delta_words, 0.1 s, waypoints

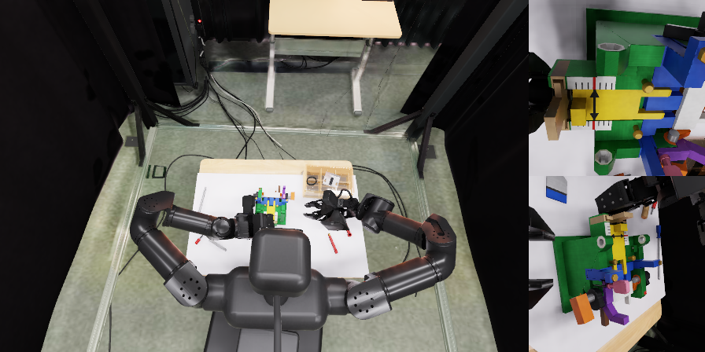R 198 1211 459, -80 57 18, 23 1 97, 36. L 32 1261 390, 50 83 23, 86 -51 -5, 25. Camera 1337, 1 89 46, 100 -1 0

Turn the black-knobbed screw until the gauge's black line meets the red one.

R right 0 tipaway 0 open 1 L right 1 up 2 away 1 tipleft 5 open 11
